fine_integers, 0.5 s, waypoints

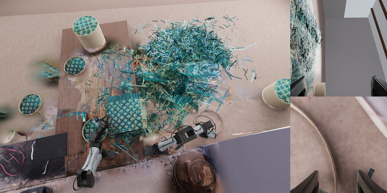R 93 -709 -39, -27 -49 -83, -88 47 1, 44. L 277 115 241, 81 -58 9, -7 6 100, 71. Camera -26 -201 1453, 34 1 -94, -8 -100 -5
9285,-70903,-3869,13354,-22246,4040,4417,27735,11506,24131,13577,7074,7599,7056

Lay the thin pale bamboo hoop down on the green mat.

9603,-71052,-4086,13638,-22249,4189,4504,27729,11491,24130,13577,7075,7599,7020
